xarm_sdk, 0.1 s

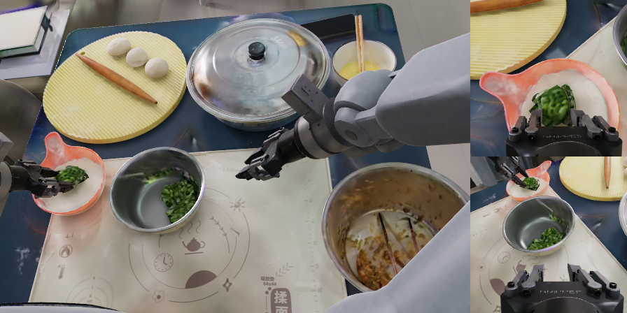R 420 -111 182, 18 66 -73, 90 -41 -15, 34. L 482 313 67, 48 -19 -86, -59 -79 -16, 43. Camera -7 -197 856, 55 13 -82, 4 -99 -13
right.set_servo_cartesian([419.8, -110.6, 182.2, -168.1, -41.9, 57.4])
right.set_gripper_position(288)
left.set_servo_cartesian([481.5, 312.6, 66.6, -169.2, -29.4, -42.1])
left.set_gripper_position(358)

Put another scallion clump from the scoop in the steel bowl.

right.set_servo_cartesian([419.7, -110.6, 182.1, -168.2, -41.9, 57.4])
right.set_gripper_position(289)
left.set_gripper_position(339)
